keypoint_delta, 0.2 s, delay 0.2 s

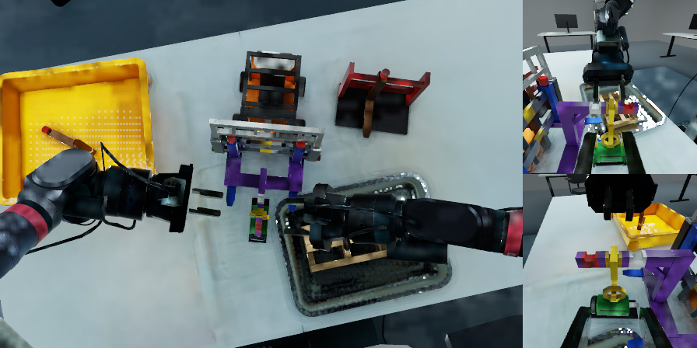R 59 828 92, -90 42 8, 8 0 100, 47. L -83 782 110, 98 18 -11, -12 0 -99, 22. Camera 992, 0 98 21, 100 0 0

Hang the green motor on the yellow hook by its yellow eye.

R507494500499501495500502504 L500500500500500495501500504
